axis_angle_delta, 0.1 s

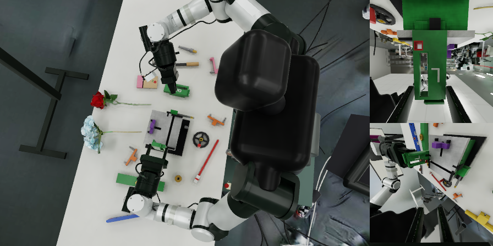R 320 -116 276, -40 71 -58, 5 -61 -79, 24. L 333 140 218, -1 -97 -26, 100 -1 0, 59. Camera 198 234 1250, 5 -22 -97, -98 -22 0

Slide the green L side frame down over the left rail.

right position: 0.0 0.0 0.0; gripper: 2.5
left position: 0.0 0.0 -0.3; rotation: 0.89 -0.17 -0.43 0.4; gripper: 1.7
